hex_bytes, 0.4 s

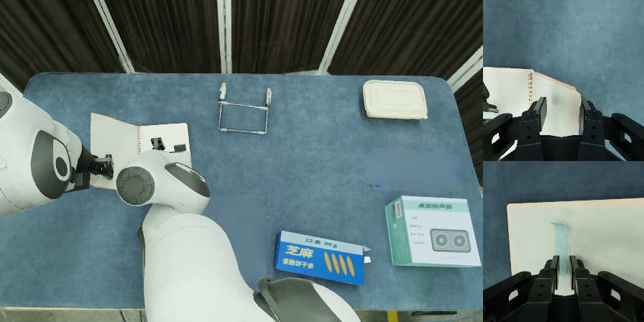R -196 812 318, -7 86 50, 12 50 -86, 13. L -330 730 239, 9 100 1, -98 9 -17, 36. Camera 849, 2 93 36, 100 -2 0

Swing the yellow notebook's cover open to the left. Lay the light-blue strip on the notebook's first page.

8F171B5698077FA7FF99F800800800800800800935
